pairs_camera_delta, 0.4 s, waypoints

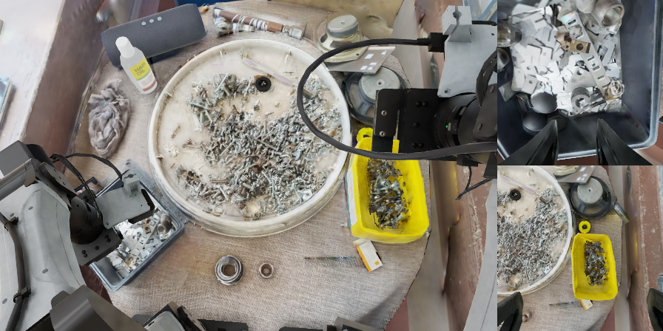R 203 -47 439, 7 -13 99, 100 5 -7, 98. L -240 122 650, 4 37 93, 57 76 -32, 33. Camera 718, -4 -35 -93

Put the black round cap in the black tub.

R: position x=+0 y=+0 z=+0 rotation rx=+0.1 ry=+0.0 rz=+0.0 | L: position x=+64 y=-99 z=-4 rotation rx=+3.8 ry=+0.6 rz=+2.3 grip=-1
